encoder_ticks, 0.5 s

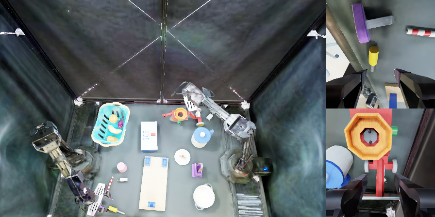R joints -43 19 -21 -7 98 130, 308 -169 198, 1 -18 -98, 99 13 -1, 44. L joints -57 -17 54 24 33 113, -221 272 68, -19 -38 -90, 97 -19 -12, 44. Camera -229 5 1247, 44 -1 -90, 2 -100 2
1560,2269,1807,1969,3167,3524,44,1394,1859,2662,2317,2418,3332,44

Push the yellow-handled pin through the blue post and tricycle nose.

1559,2261,1805,1968,3164,3524,42,1336,1903,2627,2350,2459,3331,43
